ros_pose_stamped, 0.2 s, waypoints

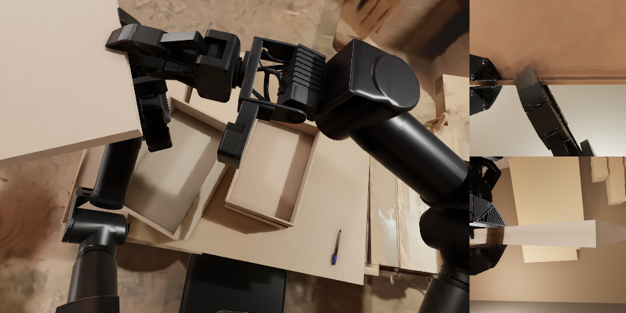R 438 247 768, 6 100 3, 6 -4 100, 21. L 486 269 758, 7 -4 100, 43 -90 -6, 6. Camera 215 49 1096, 28 5 -96, 18 -98 0
right_pose: {position: {x: 0.4382, y: 0.2469, z: 0.7680}, orientation: {x: -0.042, y: -0.694, z: -0.719, w: 0.003}}
right_gripper: {position: 0.0207}
left_pose: {position: {x: 0.4865, y: 0.2690, z: 0.7578}, orientation: {x: -0.029, y: 0.025, z: -0.974, w: 0.223}}
left_gripper: {position: 0.0056}

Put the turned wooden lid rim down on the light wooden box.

right_pose: {position: {x: 0.4338, y: 0.2455, z: 0.7693}, orientation: {x: -0.023, y: -0.702, z: -0.712, w: -0.014}}
right_gripper: {position: 0.0000}
left_pose: {position: {x: 0.4864, y: 0.2651, z: 0.7603}, orientation: {x: -0.011, y: 0.010, z: -0.975, w: 0.220}}
left_gripper: {position: 0.0000}
